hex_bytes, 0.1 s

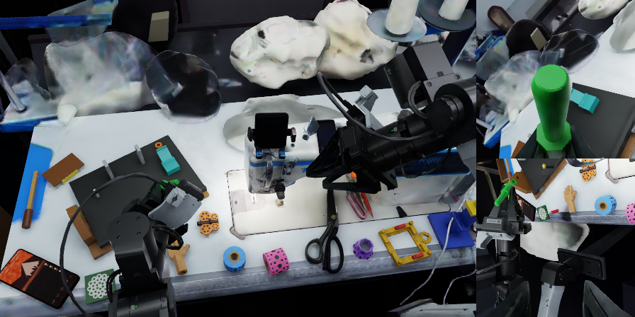R 126 486 316, -71 70 4, 70 71 -8, 38. L -143 607 365, -1 23 97, 74 66 -15, 17. Camera 820, 0 81 58, 100 0 0

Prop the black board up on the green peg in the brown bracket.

7FA8048098008008009E08AC85380580C87E838FF0
